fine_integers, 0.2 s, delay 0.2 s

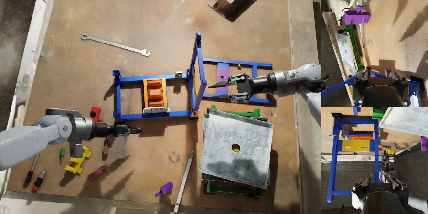R 529 -79 240, -14 96 -26, -99 -14 -1, 33. L 416 165 91, 18 -76 -62, 15 65 -75, 43. Camera 156 56 1149, 32 3 -95, 8 -100 0
52851,-7857,24022,-15178,13072,11593,3294,41622,16522,9063,892,26342,-12299,4319

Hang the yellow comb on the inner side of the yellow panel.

52837,-7852,24026,-15172,13067,11583,3284,42052,19594,8546,3472,28085,-10022,4422
